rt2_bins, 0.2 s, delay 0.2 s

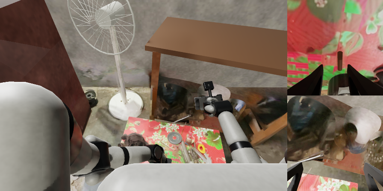R 598 -283 259, 75 -14 -65, -1 -98 20, 89. L 313 -22 38, 11 -4 -99, 22 97 -1, 35. Base. Camera 64 62 861, 69 0 -72, 0 -100 0

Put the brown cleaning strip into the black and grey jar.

0 128 128 128 128 128 128 2 128 131 126 129 128 129 155 128 128 128
